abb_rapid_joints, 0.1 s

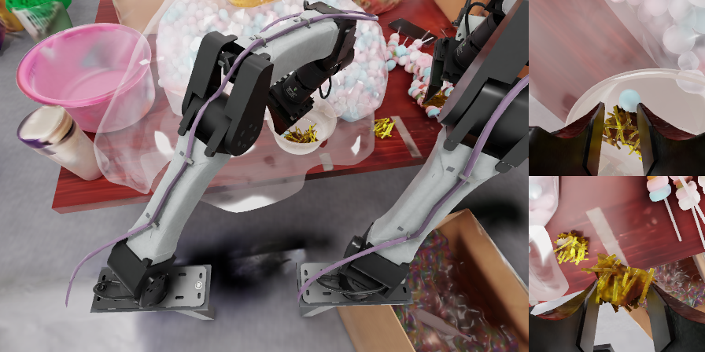R joints -33 112 100 -60 -6 -17, 352 -407 124, 31 -8 -95, -26 -96 -1, 47. L joints -42 142 131 -91 -25 -92, 345 -71 45, 14 44 -89, 75 -63 -20, 34. Camera -86 -12 564, 50 -2 -87, -3 -100 1
T_ROB_R: MoveAbsJ [-32.8,112.2,100.3,-60.4,-6.1,-16.6], vmax, fine, tool0;
T_ROB_R: g_MoveTo 46.9;
T_ROB_L: MoveAbsJ [-42.1,142.5,130.8,-90.7,-24.9,-92.4], vmax, fine, tool0;
T_ROB_L: g_MoveTo 33.6;

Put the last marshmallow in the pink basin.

T_ROB_R: g_MoveTo 43.5;
T_ROB_L: MoveAbsJ [-42.0,144.7,131.9,-89.6,-24.7,-92.3], vmax, fine, tool0;
T_ROB_L: g_MoveTo 34.6;
